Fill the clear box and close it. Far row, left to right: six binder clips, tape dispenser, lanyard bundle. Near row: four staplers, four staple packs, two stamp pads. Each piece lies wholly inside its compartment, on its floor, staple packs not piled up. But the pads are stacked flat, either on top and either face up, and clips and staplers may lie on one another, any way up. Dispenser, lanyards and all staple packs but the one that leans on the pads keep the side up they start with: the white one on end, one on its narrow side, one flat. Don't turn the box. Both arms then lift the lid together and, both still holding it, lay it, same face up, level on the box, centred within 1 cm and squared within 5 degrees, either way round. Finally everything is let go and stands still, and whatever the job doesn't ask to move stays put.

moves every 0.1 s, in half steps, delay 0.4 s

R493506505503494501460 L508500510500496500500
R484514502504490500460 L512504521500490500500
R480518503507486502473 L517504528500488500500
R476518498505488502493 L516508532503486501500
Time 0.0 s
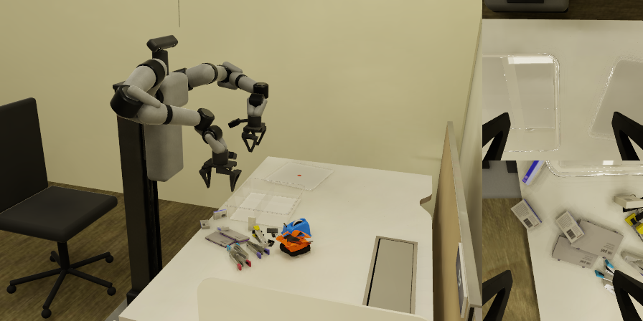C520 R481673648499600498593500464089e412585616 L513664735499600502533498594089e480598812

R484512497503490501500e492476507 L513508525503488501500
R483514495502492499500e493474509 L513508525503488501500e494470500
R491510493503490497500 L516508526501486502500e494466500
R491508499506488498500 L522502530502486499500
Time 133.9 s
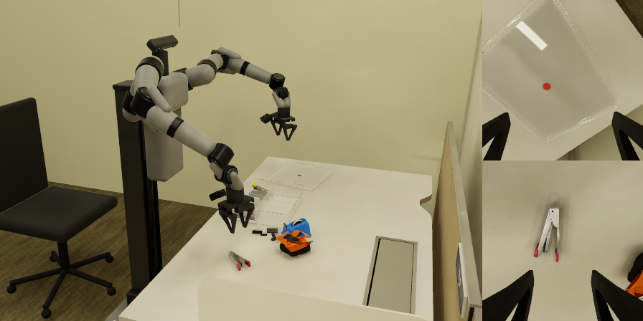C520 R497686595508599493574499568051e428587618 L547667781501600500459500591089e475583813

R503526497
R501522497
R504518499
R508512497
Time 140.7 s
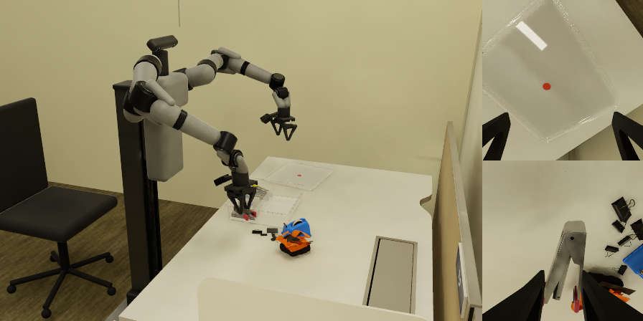C520 R502682624509599492566500575031e427582620 L547667781501600500459500591089e475583813

R520498578499492498490
R518498579499492498490
R518498579502490499490
R518498577502492499490
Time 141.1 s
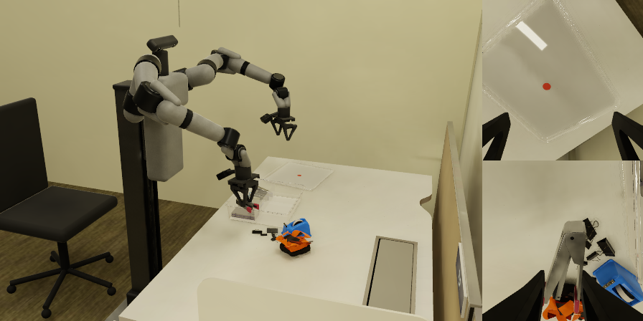C520 R505682640509599493561500579031e430583621 L547667781501600500459500591089e475583813

R518498577499492498490
R515500582500490500490
R515500582502490499490
R516498579502492499490
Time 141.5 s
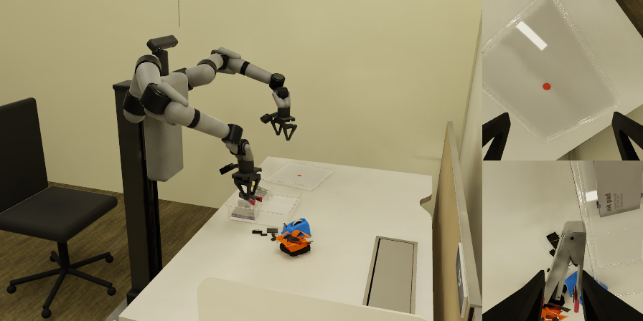C520 R507682652509599494557500582031e435585622 L547667781501600500459500591089e475583813

R515500580502492499490
R515500582502492499490
R515500582502492499490
R515500582502490499490
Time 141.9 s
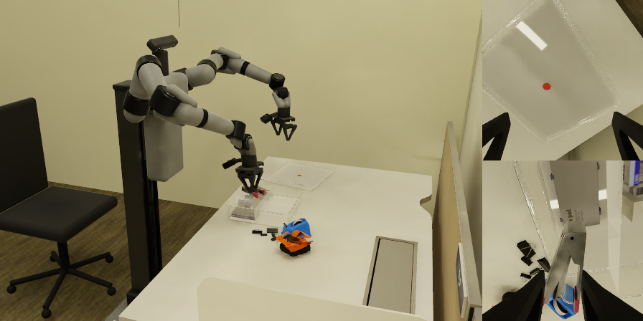C520 R510682667510599494553500585031e441587625 L547667781501600500459500591089e475583813

R515500582501490497490
R517498581501492497490
R519498576499494498490
R521498575499492498490
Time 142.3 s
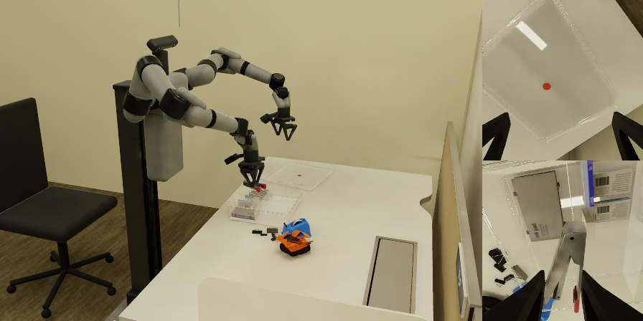C520 R512682683510599495546500589031e449591630 L547667781501600500459500591089e475583813

R521496580501492497490
R520498578501492497490e535530538
R519498574501492497490
R515500546
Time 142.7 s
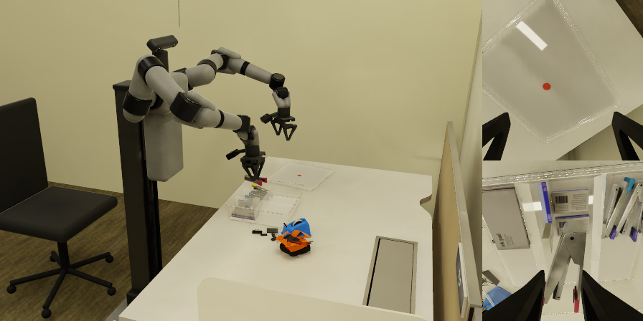C520 R514683698510599495541500591031e457595636 L547667781501600500459500591089e475583813

R511508536
R514514533499498498490
R513512523
R506514521501496497490
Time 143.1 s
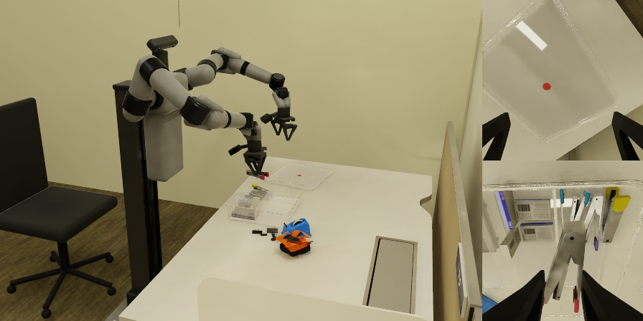C520 R516682710510599496537500593031e462599642 L547667781501600500459500591089e475583813

R508520510
R507524508501498497490
R503518509
R503514509
